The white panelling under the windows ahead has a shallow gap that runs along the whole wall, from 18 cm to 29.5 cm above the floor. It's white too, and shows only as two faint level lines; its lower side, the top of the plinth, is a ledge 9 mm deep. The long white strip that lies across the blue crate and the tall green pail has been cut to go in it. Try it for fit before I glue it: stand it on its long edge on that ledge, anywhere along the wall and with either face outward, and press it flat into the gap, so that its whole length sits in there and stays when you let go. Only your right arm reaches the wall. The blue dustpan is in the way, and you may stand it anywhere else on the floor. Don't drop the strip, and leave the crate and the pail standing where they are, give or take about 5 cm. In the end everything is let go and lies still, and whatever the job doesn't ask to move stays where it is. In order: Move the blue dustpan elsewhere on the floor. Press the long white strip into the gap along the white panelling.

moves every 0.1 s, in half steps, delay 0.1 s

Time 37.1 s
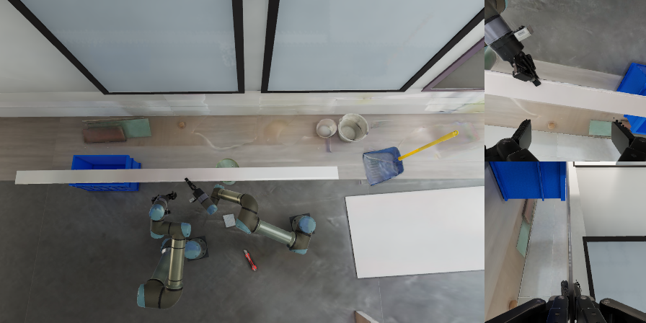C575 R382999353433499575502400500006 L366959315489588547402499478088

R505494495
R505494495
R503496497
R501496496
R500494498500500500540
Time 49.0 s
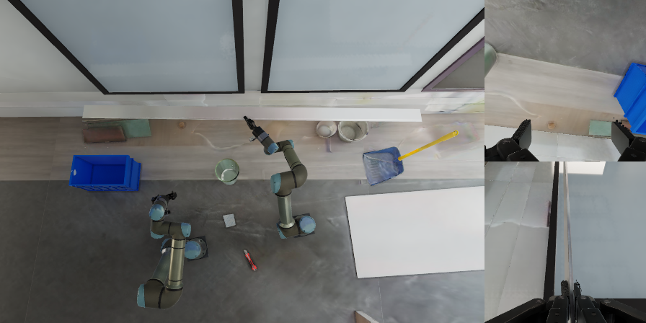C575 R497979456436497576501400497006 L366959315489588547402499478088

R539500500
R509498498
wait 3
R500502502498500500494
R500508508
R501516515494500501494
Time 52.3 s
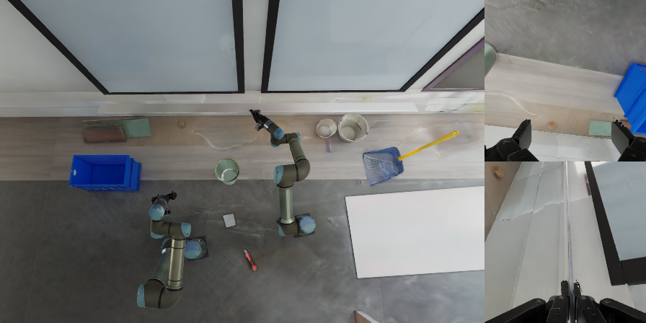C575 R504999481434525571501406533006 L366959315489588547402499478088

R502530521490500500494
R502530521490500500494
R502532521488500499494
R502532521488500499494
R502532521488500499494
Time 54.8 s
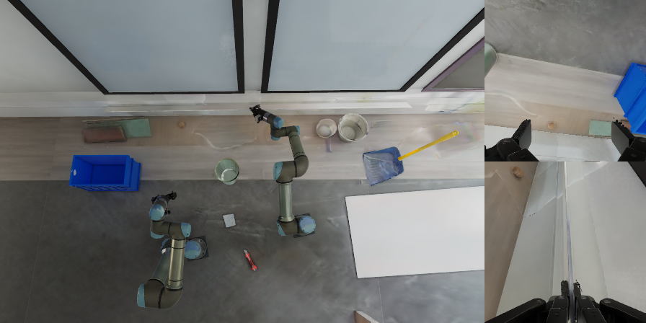C575 R504999494434546559501421562006 L366959315489588547402499478088

R503510505498500500494
R503510503
R503510505496500499494
R501510504
R501510504496500501494
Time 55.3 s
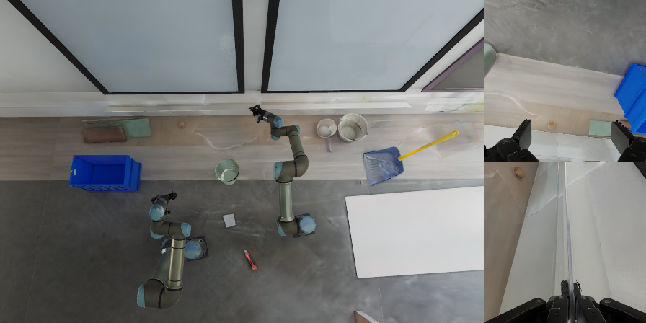C575 R504999495434547558500423563006 L366959315489588547402499478088

R502510502
R501510504
R501512504496500499494
R501510504
R502510502
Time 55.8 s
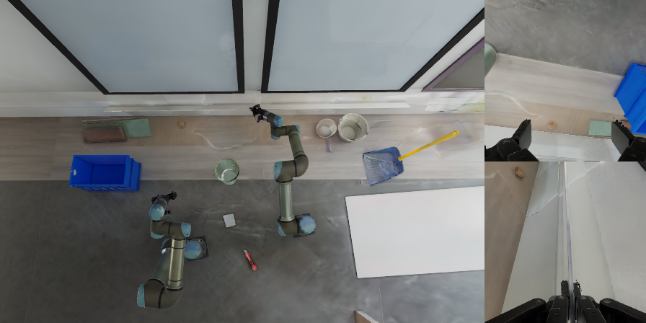C575 R504999496434548557501424565006 L366959315489588547402499478088

R502506502
R502506500
R502504500
R502506500
R502504500
R502504500
R502504500
R502504500
R502504502
R501504504
R499502504
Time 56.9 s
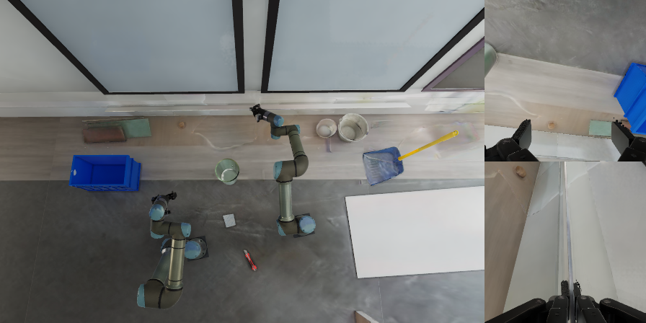C575 R505999496434549557501424565006 L366959315489588547402499478087

R499502504
R501502506
R499502504
R501502504
R499504504
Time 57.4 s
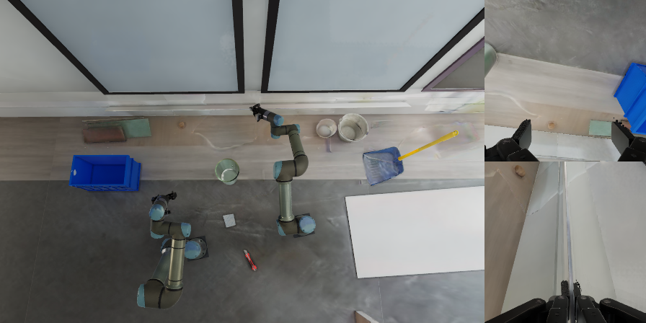C575 R505999497434549557501424565006 L366959315489588547402499478087

R499502504
R501502504
R501502504
R501502504
R501502504
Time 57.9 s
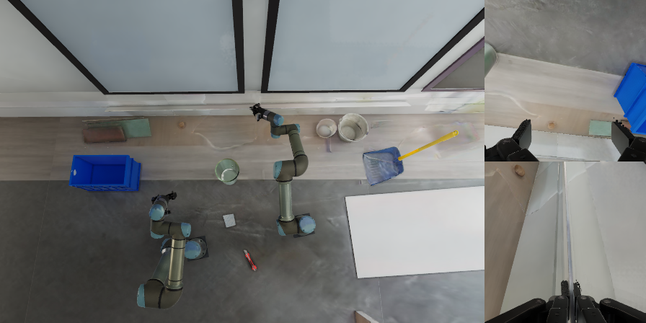C575 R505999498434549557500424565006 L366959315489588547402499478087

R501502504
R500500500
hold
hold
R500494500
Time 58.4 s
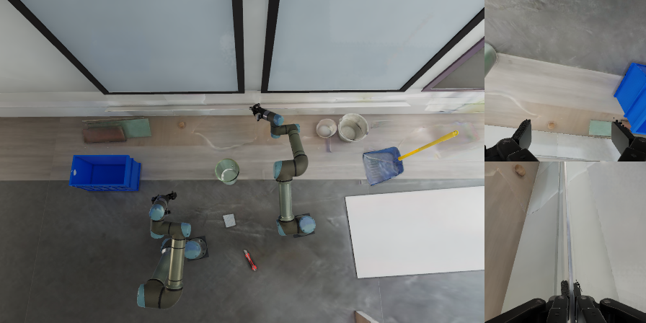C575 R505999498434549557500425566006 L366959315489588547402499478087

R500494500
R498496498
R499496496
R499498496
R498500498
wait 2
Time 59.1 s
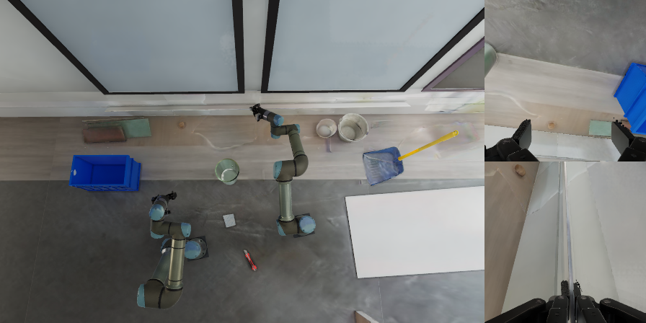C575 R505999497434549557501424565006 L366959315489588547402499478087

R498504500
R498504500
R498506500
R498508500
R498508500
R498508500
R500508500
R500506500
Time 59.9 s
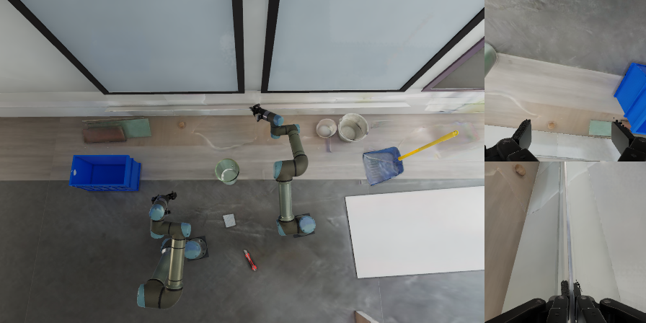C575 R505999497434549557501424565006 L366959315489588547402499478087

R500506500
R500508500
R500506500
R500506500
R500506500
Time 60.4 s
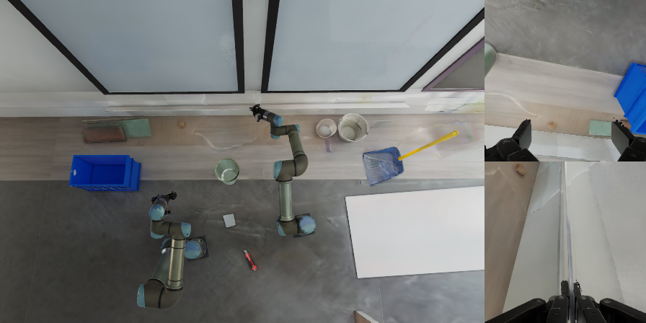C575 R504999497434549557501424565006 L366959315489588547402499478087

R500506500
R500506500
R500508500
R500506500
R500504500
R500504500
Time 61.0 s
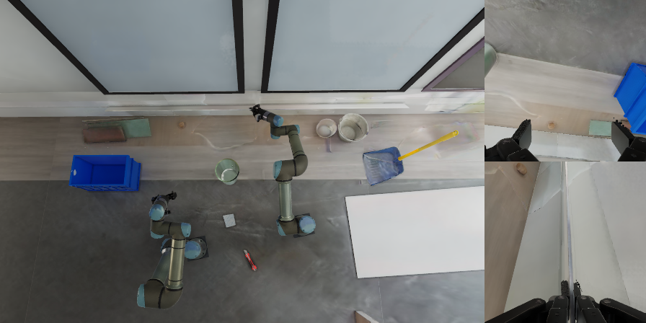C575 R504999497434549557501424565006 L366959315489588547402499478087

hold
R500504500
R500504500
R500506500
R500506500
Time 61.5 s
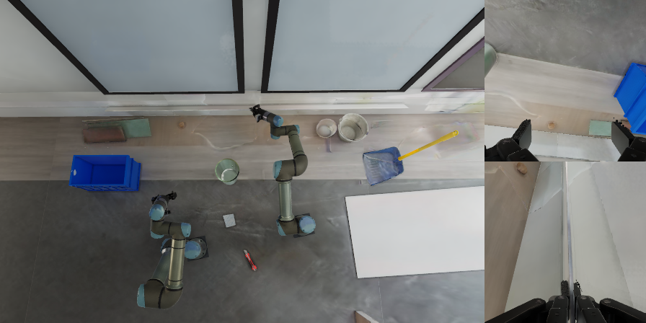C575 R504999497434549557501424565006 L366959315489588547402499478087

hold
R500502500
R500504500
hold
hold
R500502500
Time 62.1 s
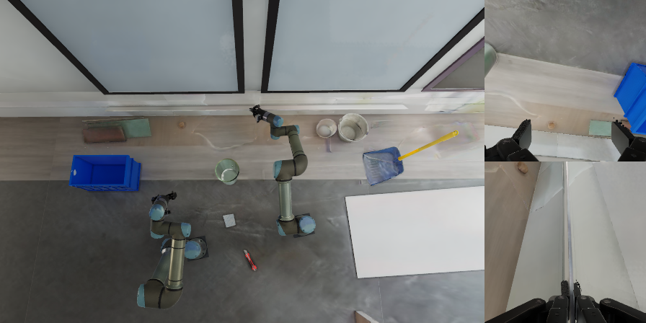C575 R504999497434549557501424565006 L366959315489588547402499478087

hold
R500504500
R500504500
hold
R500504500
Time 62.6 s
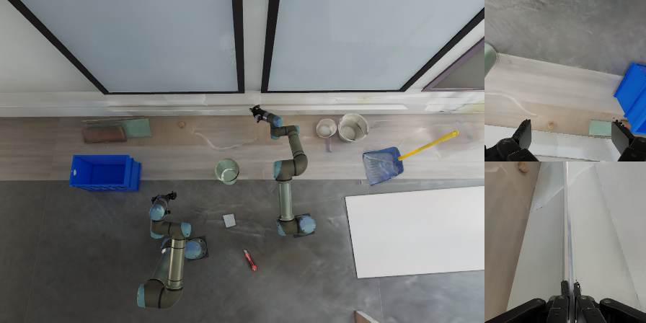C575 R504999497434549557501424565006 L366959315489588547402499478087

R500504500
hold
R500506498
R500508498
R500508498
